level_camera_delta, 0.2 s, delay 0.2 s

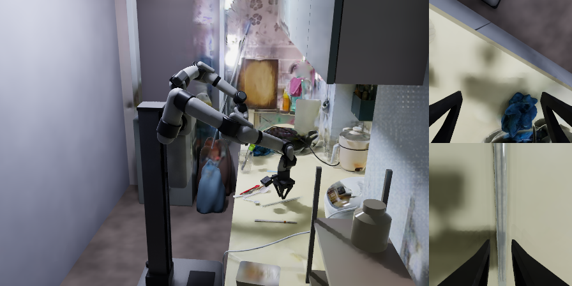R 312 847 1608, 0 100 0, -40 0 92, 23. L 162 761 2111, 0 100 1, -41 -1 91, 89. Base. Camera 882, 0 34 94, 100 0 0

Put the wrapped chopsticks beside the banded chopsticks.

R502506500500500499501 L500500500500500500501 B500500500
